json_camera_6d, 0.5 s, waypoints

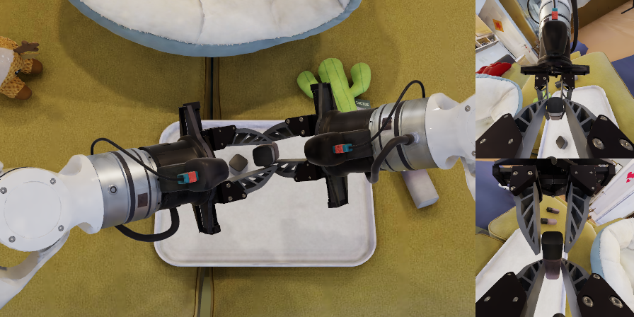R 43 -7 858, -80 10 59, -16 -99 -6, 24. L 29 -3 811, 83 -16 54, 15 99 6, 27. Camera 895, 0 -44 -90
{"right": {"position": [0.043, -0.007, 0.858], "rotation": [-0.574, 0.141, -0.806, -0.162, -0.985, -0.057], "gripper": 0.024}, "left": {"position": [0.029, -0.003, 0.811], "rotation": [0.539, -0.026, -0.842, 0.147, 0.987, 0.064], "gripper": 0.027}}

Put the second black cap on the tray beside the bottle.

{"right": {"position": [0.042, -0.005, 0.859], "rotation": [-0.579, 0.112, -0.808, -0.091, -0.993, -0.073], "gripper": 0.011}, "left": {"position": [0.028, -0.002, 0.813], "rotation": [0.534, -0.084, -0.842, 0.228, 0.973, 0.048], "gripper": 0.011}}
